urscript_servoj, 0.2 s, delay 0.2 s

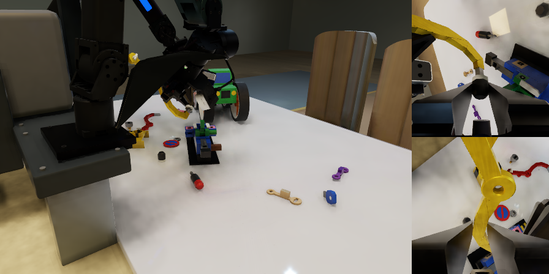R joints 9 96 41 -33 -41 64, 224 -101 197, -9 67 -73, 84 44 31, 16. L joints -29 126 73 -16 48 -18, 304 -77 158, -19 -74 -64, 25 59 -77, 21. Camera -146 -737 383, 56 74 -37, 79 -61 0
servoj([0.1535, 1.6736, 0.7215, -0.5758, -0.7170, 1.1146]) # right
rq_move(206) # right
servoj([-0.5111, 2.2004, 1.2689, -0.2711, 0.8314, -0.3187]) # left
rq_move(192) # left

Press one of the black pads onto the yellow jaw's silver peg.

servoj([0.1544, 1.6667, 0.7230, -0.5589, -0.7545, 1.1109]) # right
rq_move(255) # right
servoj([-0.5066, 2.2067, 1.2787, -0.3173, 0.8433, -0.3033]) # left
rq_move(227) # left
